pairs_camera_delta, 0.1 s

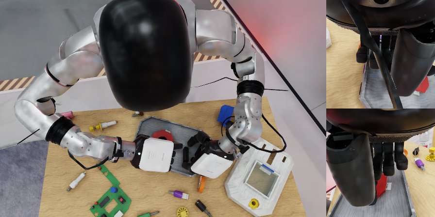R -2 113 654, 6 -7 100, 99 15 -5, 57, tips 7 77 204, -10 187 198, -14 78 131, -32 80 122, -51 87 115. L 84 129 657, -55 -37 75, 51 -86 -5, 5, tips -58 -107 197, -68 -152 184, -50 -79 119, -66 -79 108, -83 -84 96. Camera 895, 0 -40 -92

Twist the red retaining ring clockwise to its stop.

R: position x=-1 y=-4 z=+0 rotation rx=+1.1 ry=+2.7 rz=+6.6 grip=+26 thumb thumb_x=+1 thumb_y=-8 thumb_z=-4 index index_x=+0 index_y=+10 index_z=-2 ring ring_x=+0 ring_y=+0 ring_z=+0 | L: position x=+3 y=-2 z=+6 rotation rx=+1.3 ry=+0.6 rz=-0.8 grip=-1 thumb thumb_x=+0 thumb_y=+1 thumb_z=+0 index index_x=+0 index_y=+0 index_z=+0 little little_x=+0 little_y=+0 little_z=+0
